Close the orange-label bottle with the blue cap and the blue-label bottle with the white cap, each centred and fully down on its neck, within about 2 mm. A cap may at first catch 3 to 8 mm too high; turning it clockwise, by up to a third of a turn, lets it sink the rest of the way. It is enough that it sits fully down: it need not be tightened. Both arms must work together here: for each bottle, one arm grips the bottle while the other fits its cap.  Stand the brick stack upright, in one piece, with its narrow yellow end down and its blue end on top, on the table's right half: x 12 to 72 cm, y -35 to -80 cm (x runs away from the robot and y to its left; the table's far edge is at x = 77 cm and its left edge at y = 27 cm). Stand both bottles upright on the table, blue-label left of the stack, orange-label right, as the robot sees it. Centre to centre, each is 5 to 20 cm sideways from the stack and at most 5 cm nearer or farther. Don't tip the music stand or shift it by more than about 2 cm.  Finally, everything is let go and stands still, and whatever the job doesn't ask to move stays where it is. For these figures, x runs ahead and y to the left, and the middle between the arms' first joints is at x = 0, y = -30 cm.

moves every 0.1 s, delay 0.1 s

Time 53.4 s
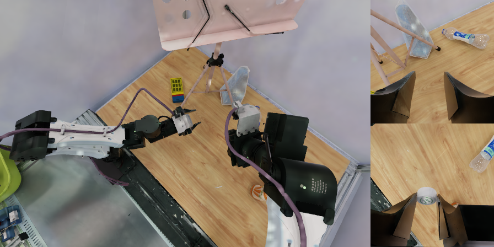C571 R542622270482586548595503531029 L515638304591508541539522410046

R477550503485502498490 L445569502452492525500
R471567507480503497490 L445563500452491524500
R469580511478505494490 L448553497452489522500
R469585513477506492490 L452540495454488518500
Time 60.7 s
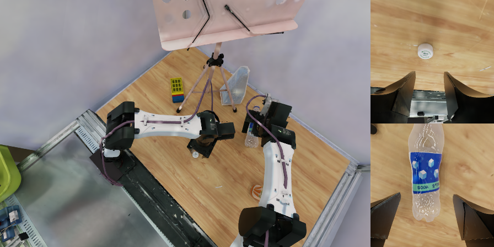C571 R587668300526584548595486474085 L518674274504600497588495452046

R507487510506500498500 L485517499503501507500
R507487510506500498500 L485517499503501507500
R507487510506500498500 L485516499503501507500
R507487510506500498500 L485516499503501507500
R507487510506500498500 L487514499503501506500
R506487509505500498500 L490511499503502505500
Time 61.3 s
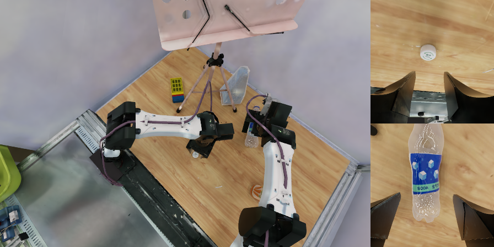C571 R587668301526583549595486473085 L517675274502600497588497452046

R506489508504500498500 L490510499503502505500
R504492505503500499500 L491510498502502505500
R502496503 L491510498502501505500
L491510498502501505500
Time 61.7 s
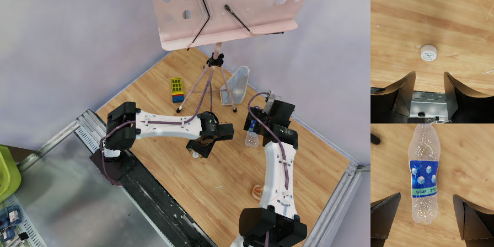C571 R588665303527581552595485473085 L517675274502600498588497452046

L491509498502501504500
L491508498502501504500
L491508498502502504500
L491508498502502504500
L491508498502502504500
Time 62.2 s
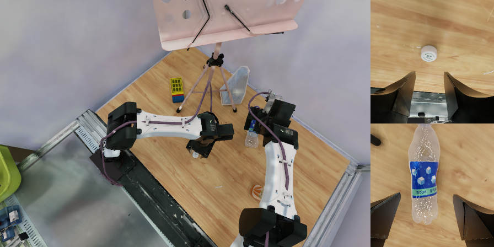C571 R588664303528580553595486472085 L517676274501600498588498452046

R501503499 L491508498502502504500
R500503499 L491508498502502504500
R500503499 L492507499502501504500
R500503499 L494506500502501503500
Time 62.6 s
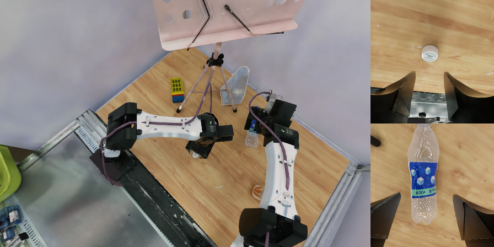C571 R589664303528580553595486472085 L516677273500600498587499451046

R500503499 L496503501
R499503499 L496502501
R499502499 L497502501
R499502499 L497502501
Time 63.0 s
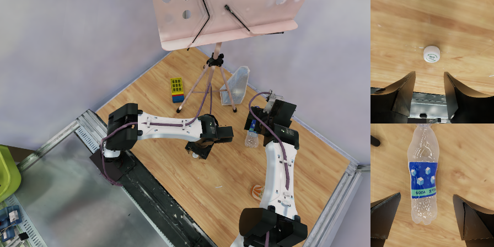C571 R589664303527580553595486472085 L515677273499600500587501451046

L497502500
R499507496498500502500 L497502500
R499512494497499505500 L497502500
R498520490496499509500 L497501500
R498526486494500512500 L498501500
R495530482493500514500 L498501500
R492532481492500516500 L498501500
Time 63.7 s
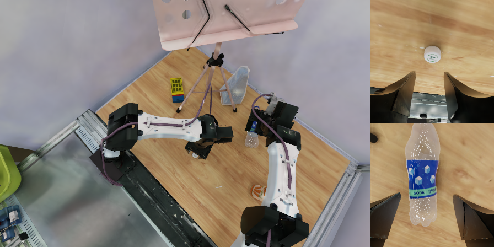C571 R590669302522583552596491473085 L515677273499600500587501451046

R487532481492500517500 L498501500
R483533481491500518500 L498501500
R482531481492500517500 L498501500
R482528482492500517500 L498501500
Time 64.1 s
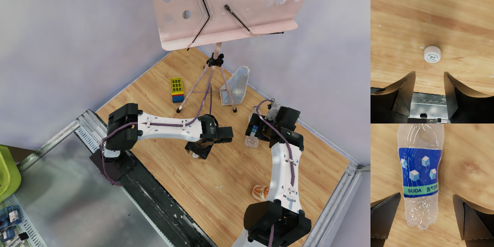C571 R589678297509588546597503474085 L515677273499600500587501451046

R483523484493501515500
R484522485493501514500
R486518487494501511500
R487512489495501509500
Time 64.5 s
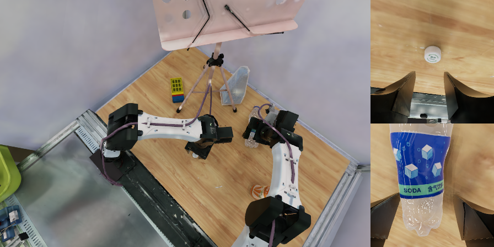C571 R587683295501590543596511474085 L515678273499600500587501451046

R490506492497501507500
R491503493497502505500
R492503493497502504500
R493503493497502504500
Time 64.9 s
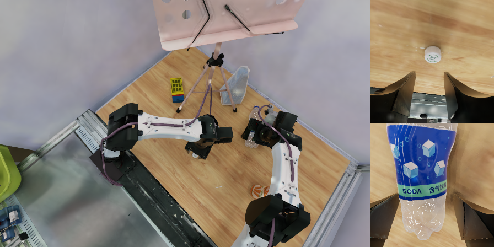C571 R586684294498591542596514474085 L515678273498600500587501451046

R493504493497502504500
R493503493497502504500
R493503493497502504500
R493503493497502504500
R493503493497501504500
R493503493497501504500
R494503493497501503500
R495503494498501503500
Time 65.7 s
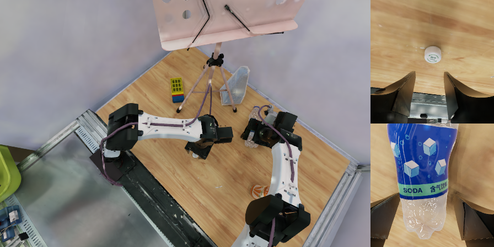C571 R585685294497591542595515474085 L515678273498600500587501451046

R495503495498501502500
R495503495498501502500
R495503495498501502500
R495503495498501502500
R495503495498501502500
R495503495498501502500
R496503495
R496503495
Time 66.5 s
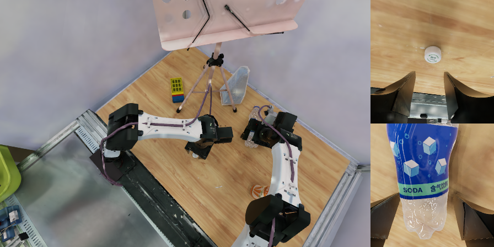C571 R585685294497591542595516473085 L515678273498600500587501451046

R496503495498500502460
R496503495498500502460
R496502496498500502460
R497501496498500501460
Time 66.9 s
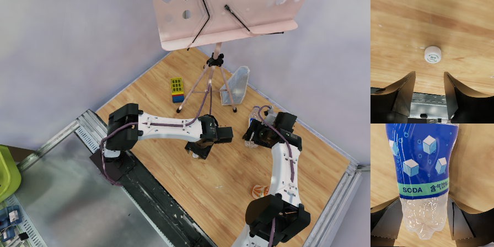C571 R585685294496591541595516473061 L515678273498600500587501451046

R497501496498500501460
R497501496498500501460
R493496491499500499490
R490490486499500496490
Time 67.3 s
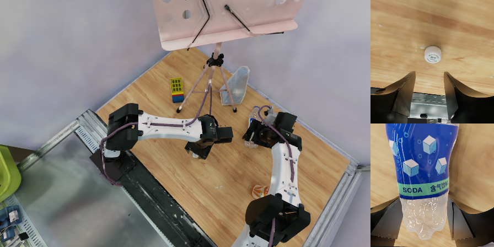C571 R585685294496591541595517473060 L515678273498600500587501451046

R482490476498500493490
R478490470498500490490
R475491468499500487490
R473491470500499486490
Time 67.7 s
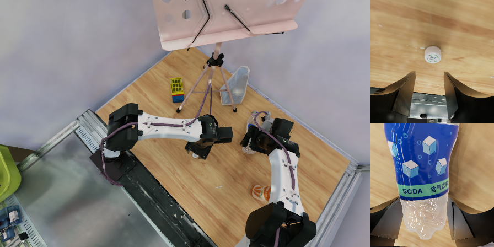C571 R580685284498593538595514472060 L515678273498600500587501451046

R475492472501499485490
R477492473502500484490
R479493471502501484490
R478494470501501484490
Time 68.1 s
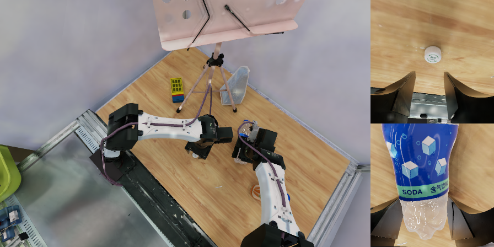C571 R569685273506594535596503474060 L515678273498600500587501451046

R480495472501501485490
R482496474501502485490
R486496479501502487490
R494496487501502490490
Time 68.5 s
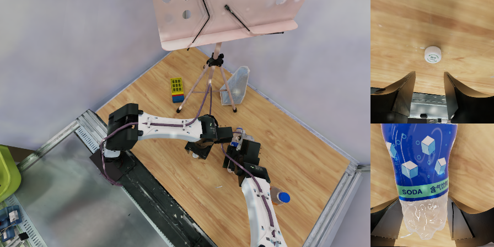C571 R560685263516593533597492475060 L515678273498600500587501451046

R501496495502502493490
R505496500502502495490
R505496500502502495490
R505496500502502495490
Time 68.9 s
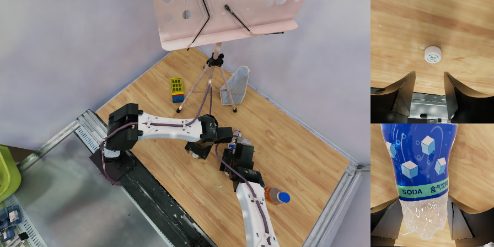C571 R558685260519592533596489475060 L515678273498600500587501451046

R504496500502502495490
R505496500502501495490
R505496500501501495490
R504496500501501495490
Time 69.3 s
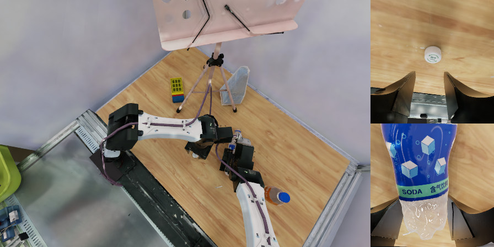C571 R559685260520592533596489474060 L515678273498600500587501451046

R505496500501501495490
R504496501501501495490
R505496500501501495490
R505496500501501495490
R504496501501501495490
R504496500501501495490
R504496500501501495490
R504496501501500495490
R504496501501500495490
R504496500501500495490
R504496501501500495490
R504496500501500495490
R504496500501500495490
R504496501501500495490
R504496501501500496490
R504496500501500496490
R503497500501500497490
R501499500500500499490
R499500500500500500490
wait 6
R500500500500500500519
R500500500500500500519
R500500500500500500518
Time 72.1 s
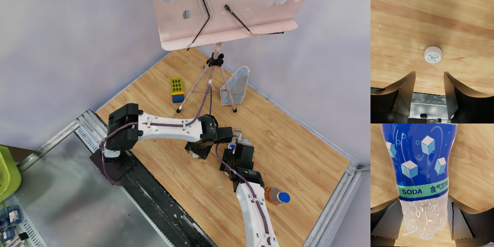C571 R559685260520592533596489473068 L515678273498600500587501451046

hold
hold
hold
hold
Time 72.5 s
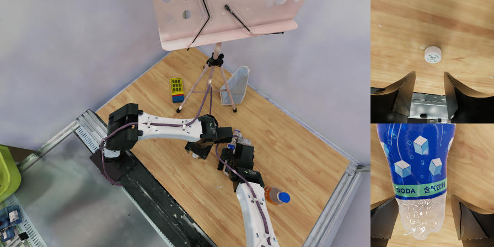C571 R558685260519592533596489473077 L515678273498600500587501451046

R501492503499500502508
R502484506498500505508
R505472516496500510506
R508462528495500513500
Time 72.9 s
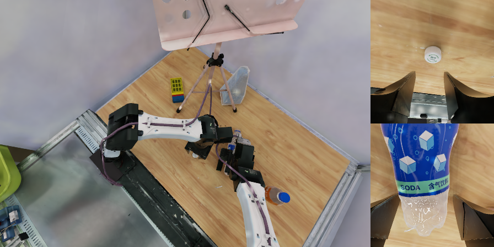C571 R557682261516594531596492474085 L515678273498600500587501451046

R514467534494500515500
R514477531491499516500
R510488523489498516500
R508492518489497516500
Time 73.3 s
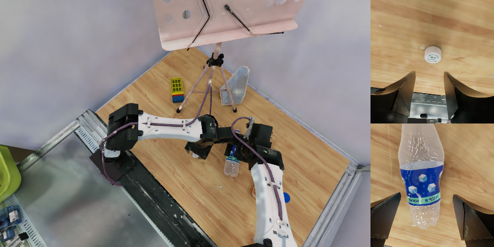C571 R563673274507595530596503471085 L515678273498600500587501451046

R505493512491496513500
R504490508493496511500
R502491504494497509500
R501492503495497508500
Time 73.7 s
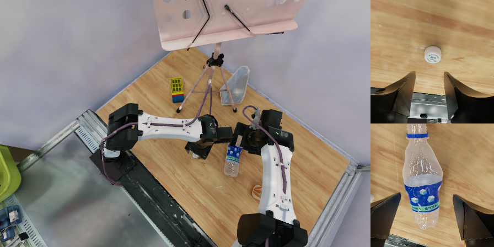C571 R566672281496597524595512471085 L515678273498600500587501451046

R501495500496497506500
R501496498497497505500
R501497496498497503500
R502497498499498502500
